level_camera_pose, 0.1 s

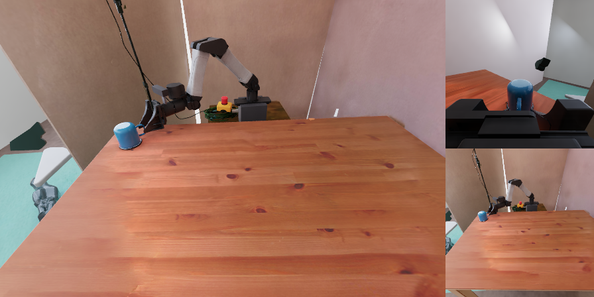R -348 376 671, -74 -1 -67, -67 0 74, 51. Camera 419, -4 59 80, 100 6 0
R413594418426499433433500574051

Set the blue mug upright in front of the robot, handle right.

R412597416426502433433501574050
